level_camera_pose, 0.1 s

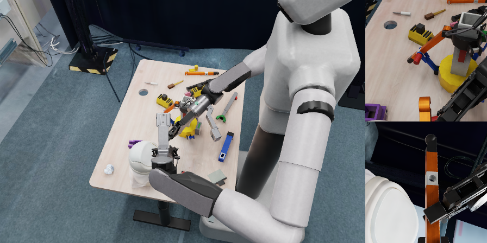R -54 896 587, -69 16 -70, 3 -97 -25, 14. L -62 901 548, -4 70 71, 100 2 4, 30. Camera 1121, 0 80 60, 100 0 0
R487724397431516430503403475014 L484725387496570571600502504030

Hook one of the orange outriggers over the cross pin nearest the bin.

R487724397431516430503403474000 L484726388496570572600502504000
